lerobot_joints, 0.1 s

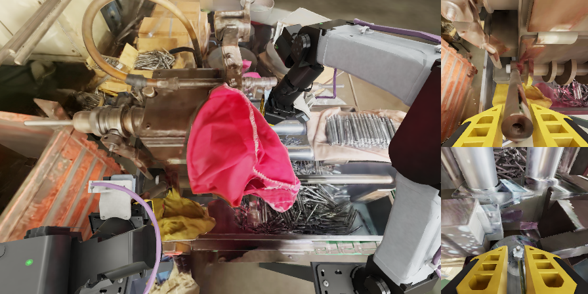R joints 18 125 104 -66 -21 109, 392 -115 76, -7 37 -93, -100 -1 7, 15. L joints -74 52 26 -49 -42 -70, 149 191 81, 69 0 -72, 2 -100 1, 25. Camera 48 1 539, 48 1 -88, 1 -100 -1
{"right_j1.pos": 18.3, "right_j2.pos": 124.8, "right_j3.pos": 104.0, "right_j4.pos": -66.1, "right_j5.pos": -21.5, "right_j6.pos": 109.2, "right_grip.pos": 16, "left_j1.pos": -74.3, "left_j2.pos": 52.2, "left_j3.pos": 26.2, "left_j4.pos": -49.2, "left_j5.pos": -42.1, "left_j6.pos": -69.6, "left_grip.pos": 27}

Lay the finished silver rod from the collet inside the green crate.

{"right_j1.pos": 18.3, "right_j2.pos": 124.9, "right_j3.pos": 103.7, "right_j4.pos": -65.9, "right_j5.pos": -21.8, "right_j6.pos": 109.5, "right_grip.pos": 15, "left_j1.pos": -76.1, "left_j2.pos": 52.4, "left_j3.pos": 26.5, "left_j4.pos": -51.6, "left_j5.pos": -42.2, "left_j6.pos": -71.4, "left_grip.pos": 0}
